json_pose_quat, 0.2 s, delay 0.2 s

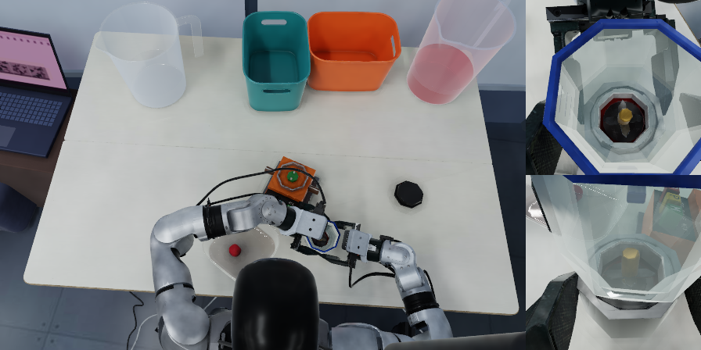R 234 -123 85, 26 89 -37, 96 -19 20, 64. L 229 -110 125, -13 -77 -63, -93 31 -19, 69. Camera -16 21 990, 41 1 -91, 5 -100 1
{"right": {"position": [0.234, -0.123, 0.085], "rotation": [0.288, -0.604, -0.565, -0.483], "gripper": 0.064}, "left": {"position": [0.229, -0.110, 0.125], "rotation": [0.293, 0.494, -0.755, 0.315], "gripper": 0.069}}

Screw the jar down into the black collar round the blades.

{"right": {"position": [0.237, -0.126, 0.086], "rotation": [0.331, -0.557, -0.624, -0.436], "gripper": 0.048}, "left": {"position": [0.231, -0.112, 0.127], "rotation": [0.316, 0.372, -0.836, 0.253], "gripper": 0.053}}
